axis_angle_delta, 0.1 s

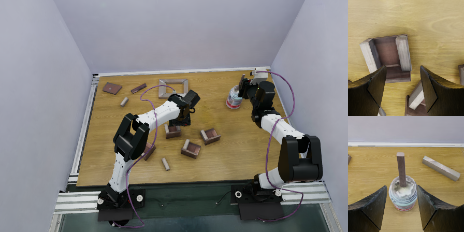R 461 -299 218, 98 4 -18, 4 -100 0, 46. L 345 29 69, 41 7 -91, 4 -100 -6, 52. Camera -171 49 970, 53 0 -85, -4 -100 -2

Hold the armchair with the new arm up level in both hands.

right position: 0.0 0.0 0.0; gripper: 4.6
left position: -0.3 0.7 1.8; rotation: 0.10 0.16 -0.98 14.8; gripper: 5.2
